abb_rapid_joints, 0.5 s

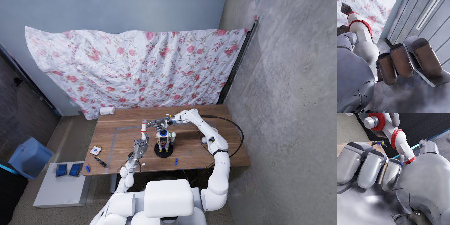R joints 12 -31 -59 -75 90 -60 23, 538 124 371, -42 87 23, -9 -30 95, 42, tips -48 -129 238, -48 -182 242, -20 -140 138, -1 -142 133, 16 -149 128. L joints 78 36 15 -117 119 37 41, 472 161 347, 97 17 16, -9 -35 93, 28, tips -84 144 212, -85 186 218, -43 152 124, -25 150 119, -8 162 111. Camera -118 13 1284, 65 -4 -76, -6 -100 1
T_ROB_R: MoveAbsJ [11.9,-30.9,-58.7,-74.7,90.3,-60.3,22.9], vmax, fine, tool0;
T_ROB_R: g_MoveTo 42.1;
T_ROB_R: Set_thumb [-48.2,-129.4,237.6];
T_ROB_R: Set_index [-48.1,-182.4,242.0];
T_ROB_R: Set_middle [-19.6,-140.0,138.0];
T_ROB_R: Set_ring [-0.9,-141.8,133.2];
T_ROB_R: Set_little [16.1,-149.3,128.0];
T_ROB_L: MoveAbsJ [77.8,36.3,14.7,-117.2,118.8,37.2,40.7], vmax, fine, tool0;
T_ROB_L: g_MoveTo 27.5;
T_ROB_L: Set_thumb [-84.2,143.6,212.4];
T_ROB_L: Set_index [-84.8,185.8,217.8];
T_ROB_L: Set_middle [-42.8,152.4,124.0];
T_ROB_L: Set_ring [-25.0,150.0,118.6];
T_ROB_L: Set_little [-8.5,161.7,111.4];

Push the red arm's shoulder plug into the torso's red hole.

T_ROB_R: MoveAbsJ [13.4,-32.6,-60.8,-74.6,89.4,-59.7,25.2], vmax, fine, tool0;
T_ROB_R: g_MoveTo 44.9;
T_ROB_R: Set_thumb [-48.1,-129.7,237.6];
T_ROB_L: MoveAbsJ [78.9,37.3,14.1,-119.6,117.7,35.0,37.5], vmax, fine, tool0;
T_ROB_L: g_MoveTo 0.0;
T_ROB_L: Set_thumb [-84.4,143.3,212.4];
T_ROB_L: Set_middle [-42.8,152.4,124.1];
